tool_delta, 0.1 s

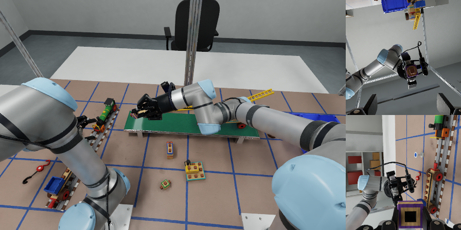R -143 543 500, -90 43 -2, 43 90 -2, 31. L -320 597 462, 97 -23 11, -15 -17 97, 80. Camera 897, 1 74 67, 100 -1 0

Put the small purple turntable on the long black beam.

R500500500500500500469 L500520607505479479501
